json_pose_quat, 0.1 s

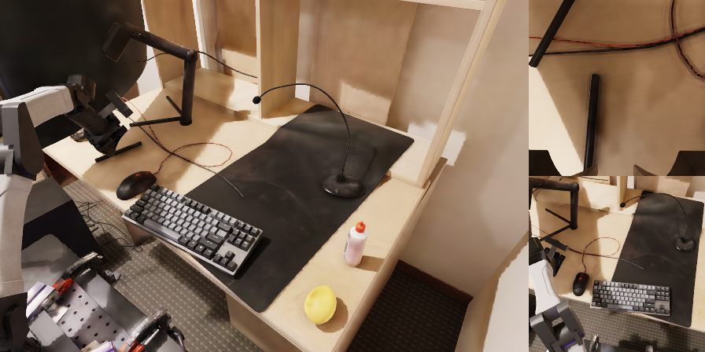R 440 381 68, 50 17 -85, -17 -94 -29, 39. Camera 78 -477 628, 62 45 -65, 58 -81 -1
{"arm": {"position": [0.440, 0.381, 0.068], "rotation": [0.122, -0.954, 0.121, -0.245], "gripper": 0.039}}

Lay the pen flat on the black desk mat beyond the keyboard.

{"arm": {"position": [0.459, 0.407, 0.059], "rotation": [0.179, -0.938, 0.074, -0.286]}}
